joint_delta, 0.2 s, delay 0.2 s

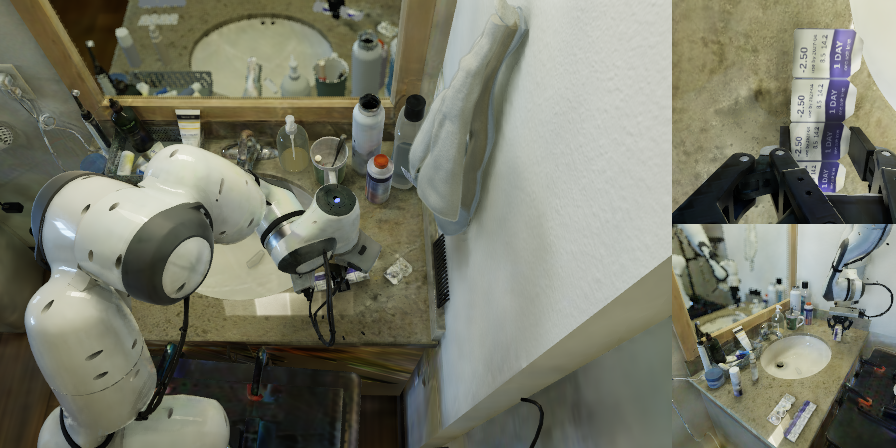R joints 6 22 -34 -142 31 157 14, 389 -251 46, -2 1 -100, 95 33 -1, 45. Camera -65 -288 1186, 46 4 -89, 7 -100 -1

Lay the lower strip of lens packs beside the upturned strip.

R584462495450489533604460
